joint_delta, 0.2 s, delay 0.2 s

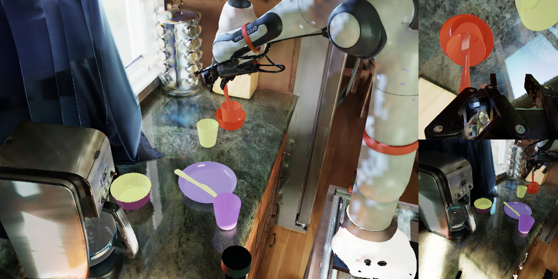R joints -5 5 -25 -121 0 146 14, 555 -321 187, 27 -19 -94, 69 72 5, 44. Camera 125 811 835, 30 -75 -59, -93 -37 0

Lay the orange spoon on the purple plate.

R453547482531518538436501
